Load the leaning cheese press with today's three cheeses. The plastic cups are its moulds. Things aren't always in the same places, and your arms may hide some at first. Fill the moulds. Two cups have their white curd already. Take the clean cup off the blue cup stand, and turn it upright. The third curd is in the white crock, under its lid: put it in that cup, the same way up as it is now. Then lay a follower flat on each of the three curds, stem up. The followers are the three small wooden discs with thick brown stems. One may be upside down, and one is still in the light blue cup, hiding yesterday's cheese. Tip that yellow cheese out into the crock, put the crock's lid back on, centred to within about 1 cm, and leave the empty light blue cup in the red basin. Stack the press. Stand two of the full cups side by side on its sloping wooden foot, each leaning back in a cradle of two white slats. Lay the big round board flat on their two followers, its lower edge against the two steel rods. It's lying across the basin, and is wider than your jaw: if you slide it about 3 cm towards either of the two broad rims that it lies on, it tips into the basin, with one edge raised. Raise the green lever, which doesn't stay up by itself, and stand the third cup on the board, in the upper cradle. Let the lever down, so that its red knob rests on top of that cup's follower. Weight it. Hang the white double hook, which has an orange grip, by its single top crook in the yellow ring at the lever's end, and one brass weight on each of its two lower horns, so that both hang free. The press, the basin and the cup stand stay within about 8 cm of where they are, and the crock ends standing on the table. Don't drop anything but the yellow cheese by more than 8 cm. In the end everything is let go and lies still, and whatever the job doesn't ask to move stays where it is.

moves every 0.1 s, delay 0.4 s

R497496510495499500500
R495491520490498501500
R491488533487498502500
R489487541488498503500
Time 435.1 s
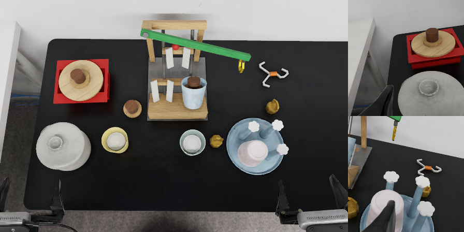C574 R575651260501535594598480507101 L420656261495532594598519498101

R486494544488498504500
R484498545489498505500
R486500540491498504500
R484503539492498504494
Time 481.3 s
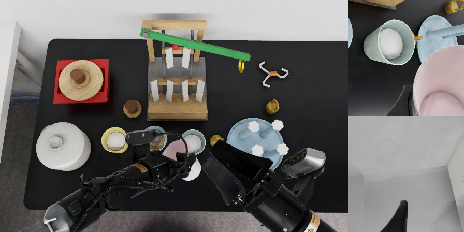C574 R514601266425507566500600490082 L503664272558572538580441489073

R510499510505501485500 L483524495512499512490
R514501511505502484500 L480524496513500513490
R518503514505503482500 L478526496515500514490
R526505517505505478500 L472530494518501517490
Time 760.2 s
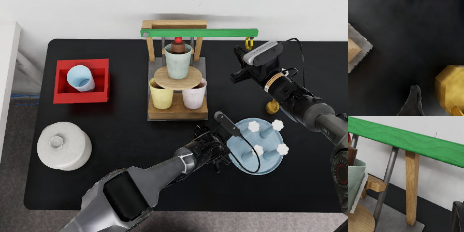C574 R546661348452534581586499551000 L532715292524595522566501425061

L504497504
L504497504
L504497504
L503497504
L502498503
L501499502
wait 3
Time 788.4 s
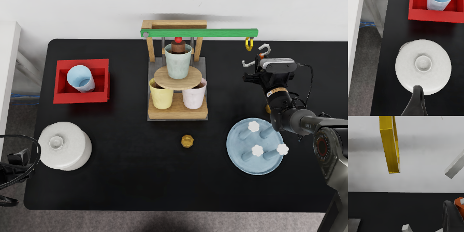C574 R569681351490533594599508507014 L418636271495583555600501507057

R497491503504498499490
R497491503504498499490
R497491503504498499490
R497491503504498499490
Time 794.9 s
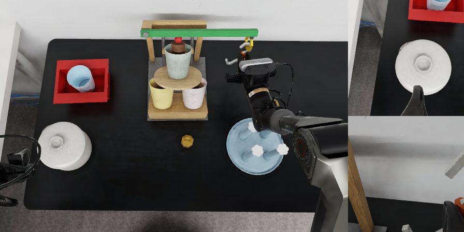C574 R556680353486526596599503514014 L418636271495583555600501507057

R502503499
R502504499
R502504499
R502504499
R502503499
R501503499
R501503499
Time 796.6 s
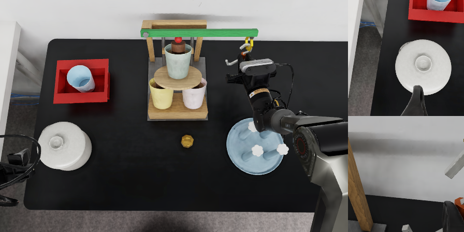C574 R556681353485526595599503515014 L418636271495583555600501507057

R500501500500499500517
R500501500500499500517
R500500500500500500513
hold
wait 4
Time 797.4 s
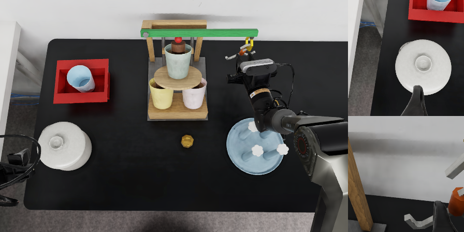C574 R556681353484525595599503516029 L418636271495583555600501507057

R501498485
R503494471
R498488461498499500500
R492483459497498499500
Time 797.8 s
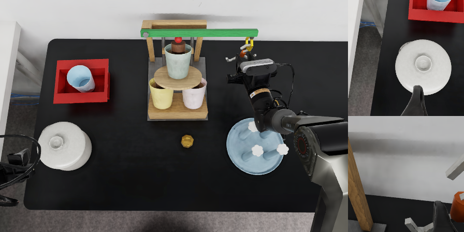C574 R556681353484525595599503516029 L418636271495583555600501507057

R492485471498498499500
R484487473497496499509
R478489471495495498509
R474490469494495498500
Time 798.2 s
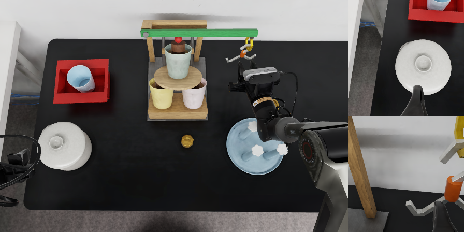C574 R557679345484527595599504515029 L418636271495583555600501507057

R471496467492494497506
R471502465491494497506
R471505464490493497500
R472509463490493497506
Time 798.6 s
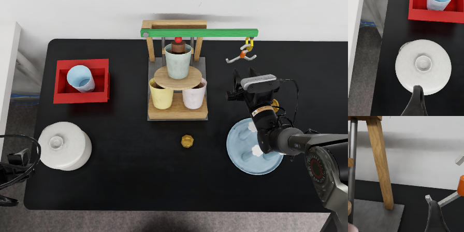C574 R551673336480529594598504519037 L418636271495583555600501507057

R473512462490493497506
R474515462490493497500
R476519461490493496506
R478522461490492496506
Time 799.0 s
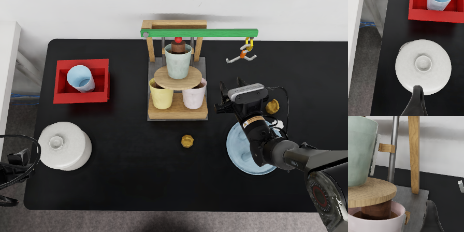C574 R541672327474536590596504526044 L418636271495583555600501507057

R479523461491492496500
R482525461491493495506
R483528461491493495505
R486530462492493495500
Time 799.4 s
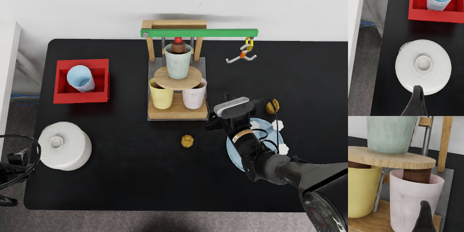C574 R532675316468544584594505533051 L418636271495583555600501507057

R489533463492493494500
R491533464493493494500
R493532467494494495500
R496524475496496496500
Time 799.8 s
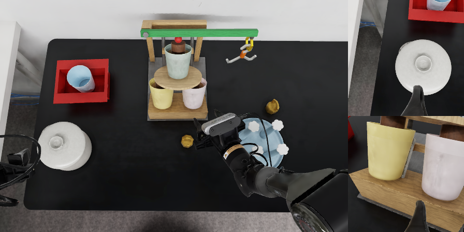C574 R525682305463551577591505541057 L418636271495583555600501507057

R498521481497497496500
R499520484497497496500
R500520485497497496500
R500518486497498497500
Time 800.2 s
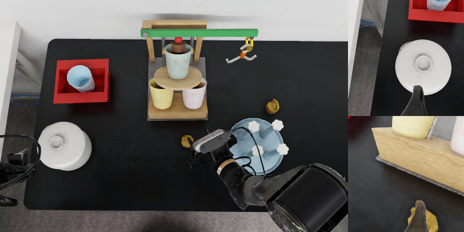C574 R520691295460558570588503548057 L418636271495583555600501507057

R501515488498498497500
R501513489498499498500
R502511490498499498500
R502511490498499498500
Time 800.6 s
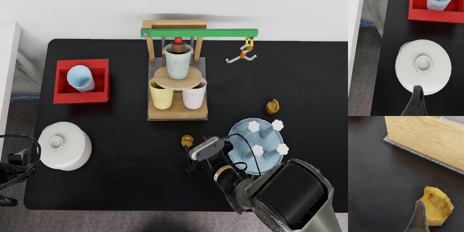C574 R519697291459561568586502551057 L418636271495583555600501507057

R502511491498499498500
R502510492498499498500
R502507493
R502505495
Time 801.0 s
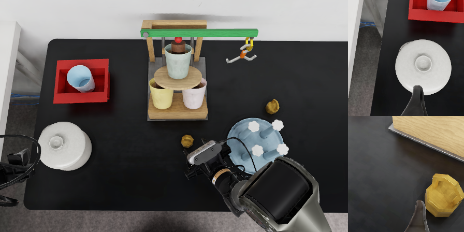C574 R518700289459562567585501552057 L418636271495583555600501507057

R503503495
R503503496
R503503496
R503503496
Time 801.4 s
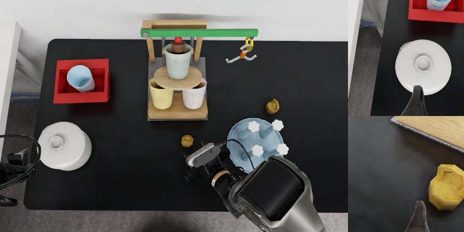C574 R518702288459563566585500553057 L418636271495583555600501507057

R503503496
R503503496
R503503496
R503503496
R503503496
R502503496
R502502497
R502502498
R502502498
R502501498
R502501498
R502501498
R502501498
R502501498
R502501499
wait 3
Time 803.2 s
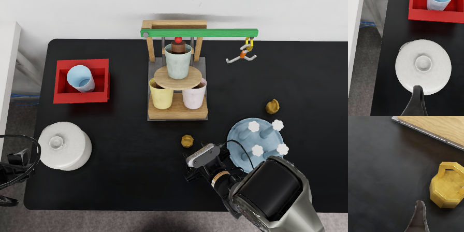C574 R518702287459563566585500553058 L418636271495583555600501507057

R496506506
R492512512
R493511511
R492510513
R492510513
R491509512
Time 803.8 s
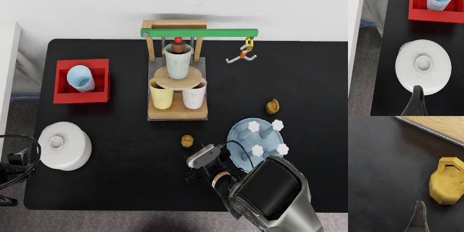C574 R518704287460564565585500553058 L418636271495583555600501507057

R492509510
R493508509
R494508508
R495506507
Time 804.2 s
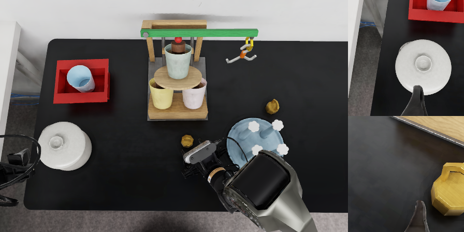C574 R516707290460564566585500552058 L418636271495583555600501507057

R495506507
R495507507
R495507508
R495505506
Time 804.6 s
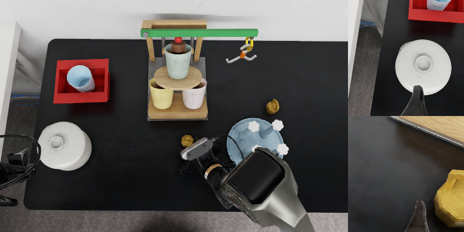C574 R515709293460564566586501552058 L418636271495583555600501507057

R497503504
R497501503
R498501502
R498501502
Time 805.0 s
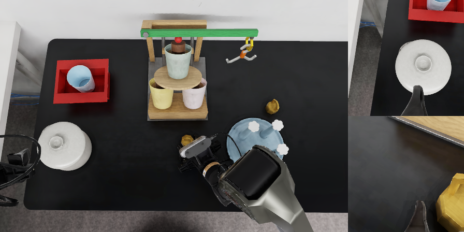C574 R514711294460564566586501552058 L418636271495583555600501507057

R498501502
R497501502
R497501502
R498501502
R497501502
R497501502
R497501502
R498501502
R498501502
R498501502
R498501502
R498501502
R499501502
hold
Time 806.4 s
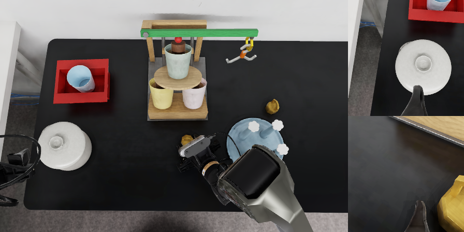C574 R513711295460564565585501552058 L418636271495583555600501507057

hold
hold
hold
hold
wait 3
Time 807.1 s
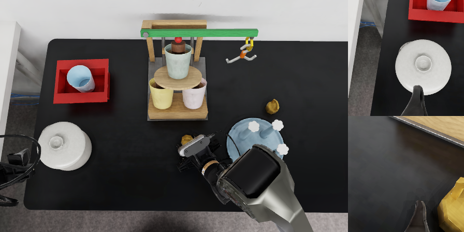C574 R513712295459564565585501552058 L418636271495583555600501507057

R500500500500500500466
R500500500500500500466
R500500500500500500479
R500500499500500500488
R500500500500500500488
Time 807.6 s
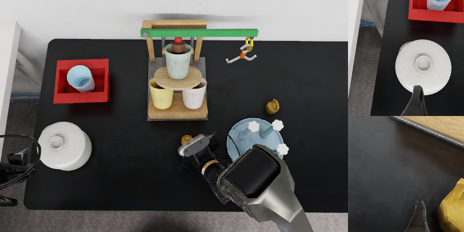C574 R513712295459564565585500553051 L418636271495583555600501507057

R500500500500500500488
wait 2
R502482500500502501490
R503465500500503501490
R509448502499507506490
R513438505500512510490
R517440508499517514490
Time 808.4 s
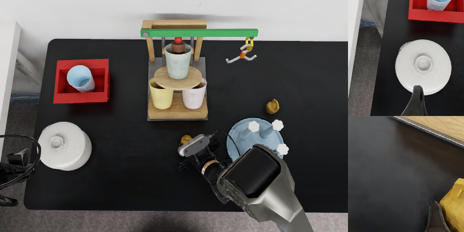C574 R513712295459564565585500553037 L418636271495583555600501507057

R521446508497520517490
R521454509496521518490
R520459510496521519490
R518463512497520519490
